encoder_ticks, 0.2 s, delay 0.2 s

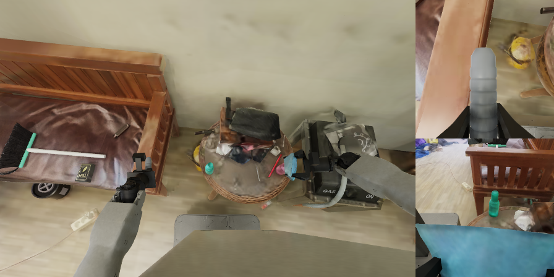R joints -17 -59 68 74 -38 39 51, 358 -263 306, 3 94 -34, 100 -3 0, 66. L joints -32 21 -3 -104 29 38 -14, 342 309 263, 53 2 -85, 5 -100 1, 26. Torso joints -217. Base. Head 0 68. Camera 159 60 1115, 37 0 -93, 0 -100 0
1856,1376,2817,2895,1612,2491,2626,66,1687,2285,2011,860,2381,2477,1894,26,-217,0,0,2048,2048,2826

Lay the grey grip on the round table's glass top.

1856,1376,2817,2895,1612,2491,2626,53,1693,2333,1931,855,2354,2476,1921,13,-217,0,0,2048,2048,2826
